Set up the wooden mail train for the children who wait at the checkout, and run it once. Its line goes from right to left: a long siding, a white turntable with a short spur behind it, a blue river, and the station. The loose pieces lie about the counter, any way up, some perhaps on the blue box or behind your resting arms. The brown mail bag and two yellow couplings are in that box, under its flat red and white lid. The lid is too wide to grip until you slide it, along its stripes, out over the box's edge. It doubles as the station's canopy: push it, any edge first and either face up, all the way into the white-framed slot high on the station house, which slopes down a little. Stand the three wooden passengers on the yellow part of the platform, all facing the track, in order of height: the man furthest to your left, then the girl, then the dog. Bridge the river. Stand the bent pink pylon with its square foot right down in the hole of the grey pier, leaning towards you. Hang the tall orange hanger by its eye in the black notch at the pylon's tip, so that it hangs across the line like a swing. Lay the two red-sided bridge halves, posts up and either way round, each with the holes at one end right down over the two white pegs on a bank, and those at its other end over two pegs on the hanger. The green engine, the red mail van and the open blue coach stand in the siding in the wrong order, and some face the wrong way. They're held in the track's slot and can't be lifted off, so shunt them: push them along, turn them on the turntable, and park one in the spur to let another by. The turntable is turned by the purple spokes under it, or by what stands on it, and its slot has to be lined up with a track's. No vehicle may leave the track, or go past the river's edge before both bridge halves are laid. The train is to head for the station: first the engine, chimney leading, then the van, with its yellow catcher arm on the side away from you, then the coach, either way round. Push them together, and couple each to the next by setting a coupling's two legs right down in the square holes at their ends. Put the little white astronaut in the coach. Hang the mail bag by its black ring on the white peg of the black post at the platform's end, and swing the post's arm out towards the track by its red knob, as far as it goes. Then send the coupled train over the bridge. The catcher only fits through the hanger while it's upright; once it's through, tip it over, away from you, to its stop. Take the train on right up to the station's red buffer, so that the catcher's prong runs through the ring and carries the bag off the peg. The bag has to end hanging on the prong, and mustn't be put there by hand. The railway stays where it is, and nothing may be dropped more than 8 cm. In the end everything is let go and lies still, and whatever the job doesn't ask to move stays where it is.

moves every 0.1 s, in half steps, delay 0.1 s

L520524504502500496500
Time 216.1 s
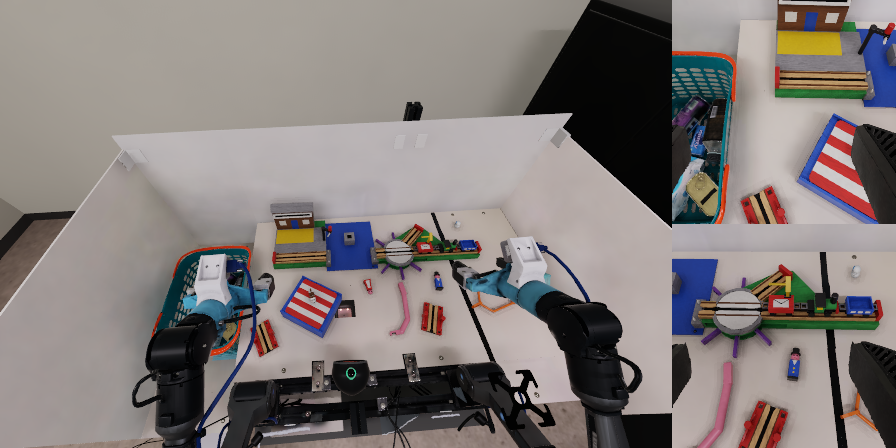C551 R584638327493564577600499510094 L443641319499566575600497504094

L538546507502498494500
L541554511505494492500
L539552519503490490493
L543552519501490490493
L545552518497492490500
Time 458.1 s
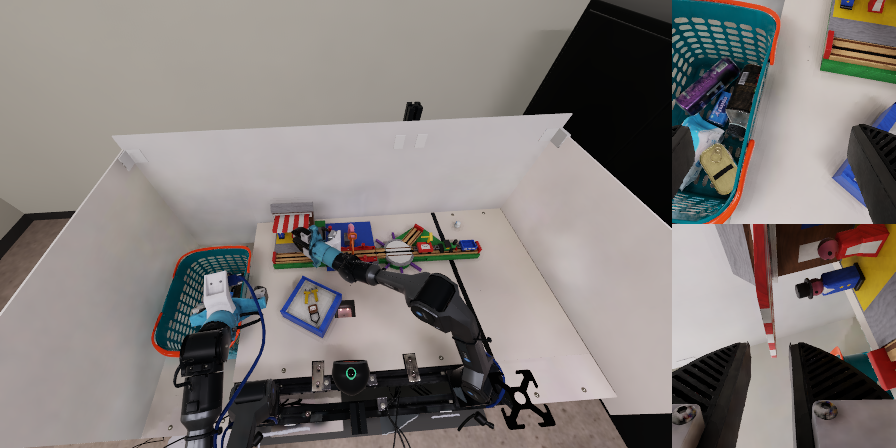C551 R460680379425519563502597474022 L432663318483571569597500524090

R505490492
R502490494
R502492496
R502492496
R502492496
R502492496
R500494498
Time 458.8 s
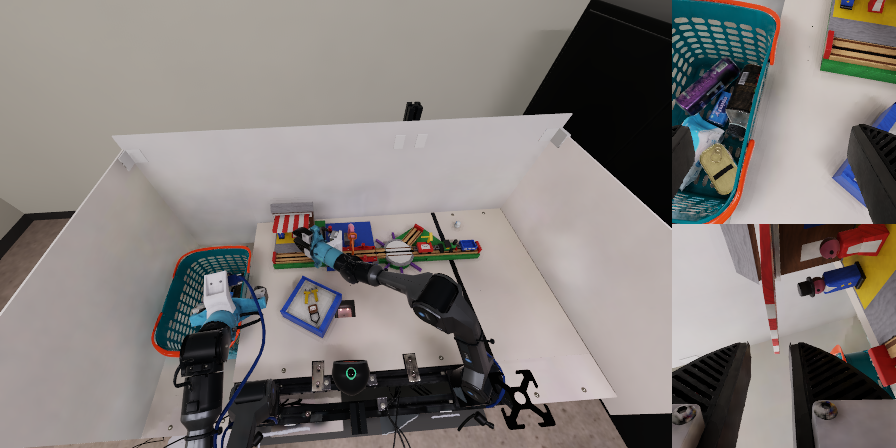C551 R461679378425518563502597474022 L432663318483571569597500524090

hold
hold
hold
R506510476505500484505
R514520453508500469505
R519528435511498457508
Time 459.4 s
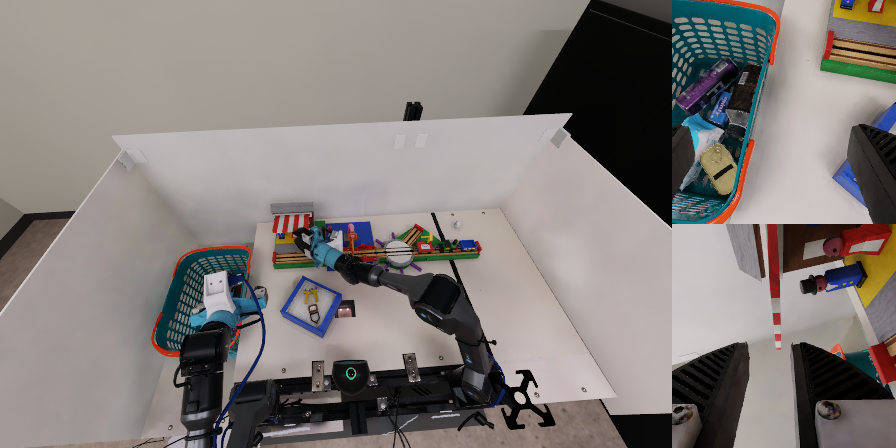C551 R462678375426520564507597478026 L432663318483571569597500524090

R520536429512496451506
R524540428510490451508
R526542428510486451506
R533542432508482452508
R541540437508480452505
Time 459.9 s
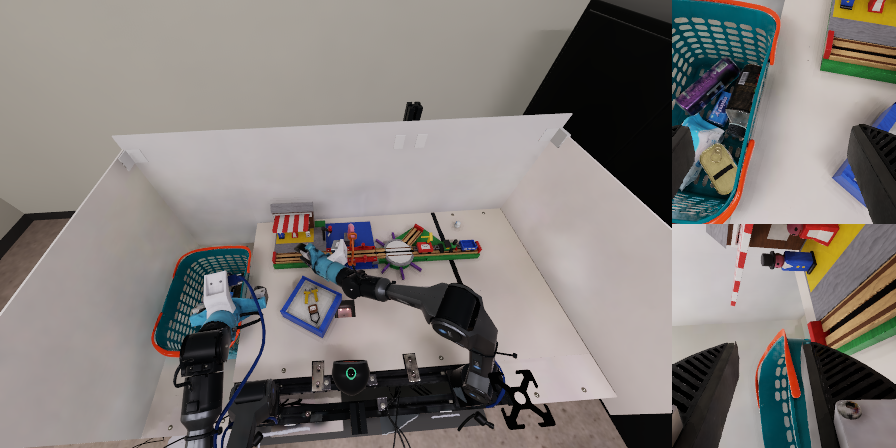C551 R467683360430537561539591488038 L432663318483571569597500524090

R558536448507476456507
R571534459507474458505
R554526472502480470500
R563522493504486472500
R572518504504490474500
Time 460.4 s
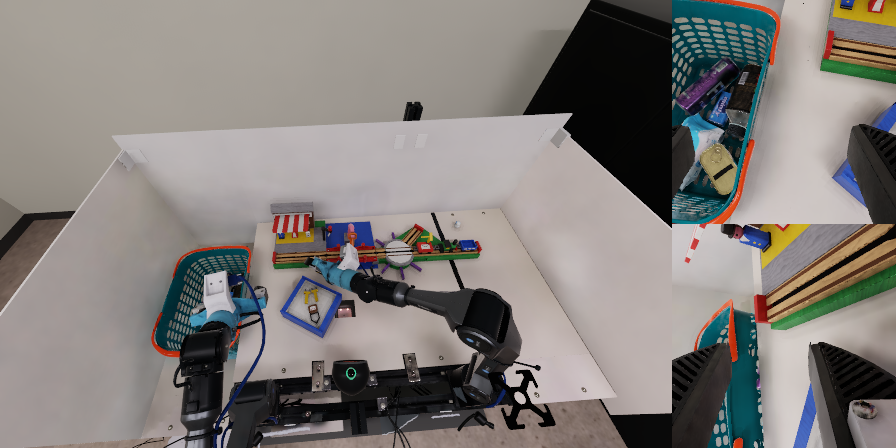C551 R478687353433550554560580500045 L432663318483571569597500524090

R584518509504490474500
R589516513504492474505
R589516513504492474505
R589516513504492474500
R562516507501494482500
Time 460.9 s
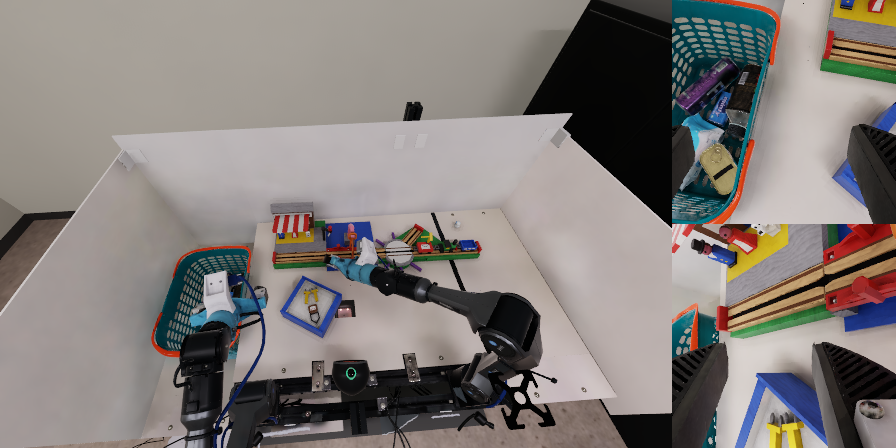C551 R494687356438557554570571505049 L432663318483571569597500524090

R562516507501494482500
R571516510502494480500
R583516511500494478500
R561514509499496484500
R560516507497498484505
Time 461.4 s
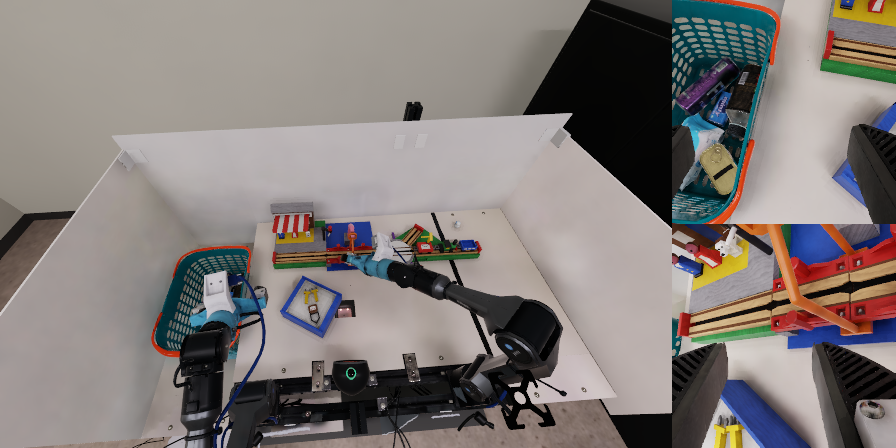C551 R509688359444562555578561510049 L432663318483571569597500524090

R570516507497498482505
R584516509498498478500
R562516507497498482500
R562516507497498482500
R572516508498498478500
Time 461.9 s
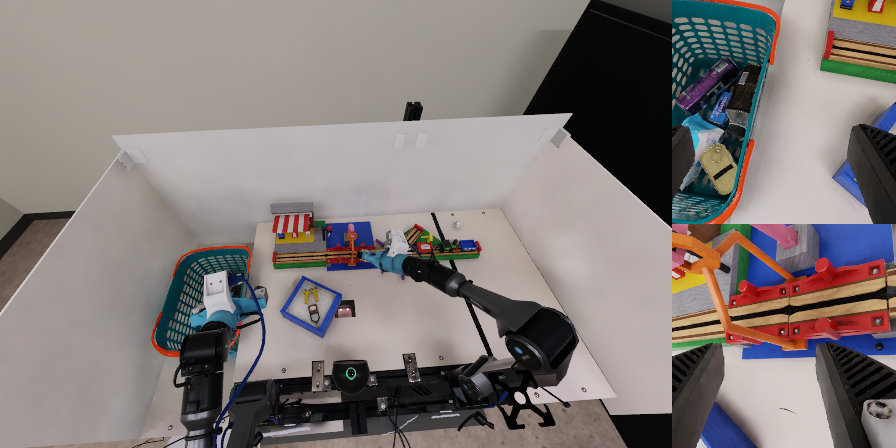C551 R523688362451567556585552511054 L432663318483571569597500524090

R588516509498498476500
R566516505498498480500
R564516505496498480505
R572516508496500478505
R587514511496500474500
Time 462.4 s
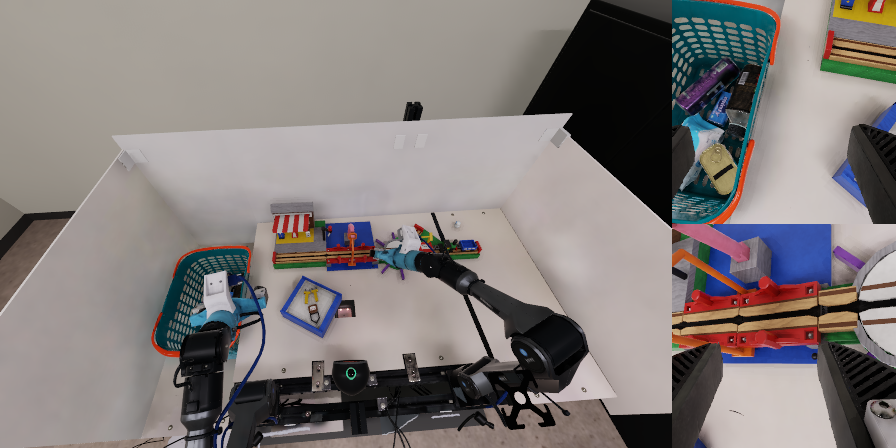C551 R537690365461572557591541511058 L432663318483571569597500524090

R563508509498500480500
R563506511496500480500
R571506514496502478500
R587506517494502473500
R563506511496502480500
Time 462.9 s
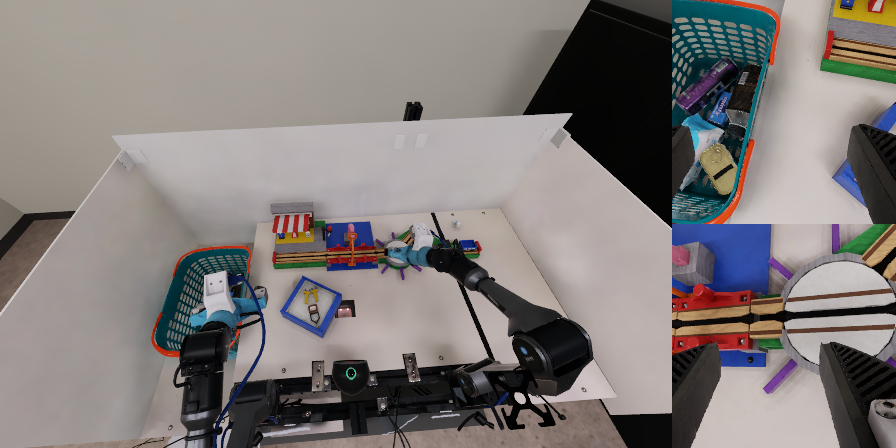C551 R552691368473578557596527510058 L432663318483571569597500524090

R565506511494502479505
R573508514492502477505
R583508515490504475500
R565512511492502479500
R558514507489502481500
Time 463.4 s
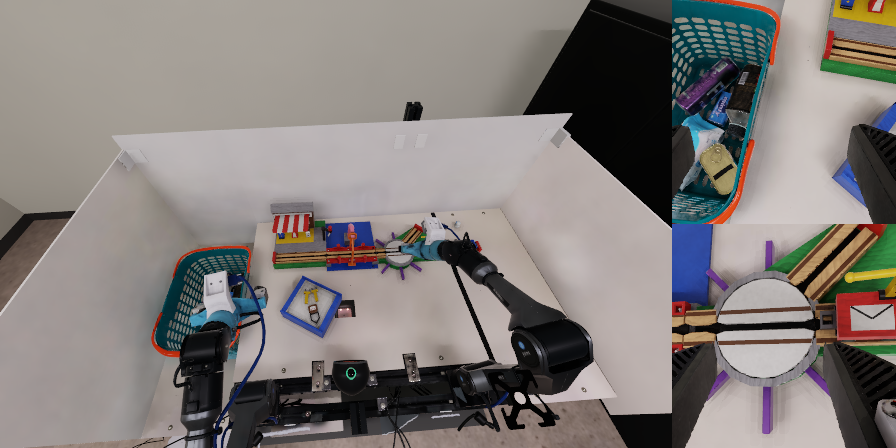C551 R566690371484581556599514508062 L432663318483571569597500524090

R552514506489502483500
R550514506489502485500
R544514505491502487500
R538514505491502487500
R532512503493502489500
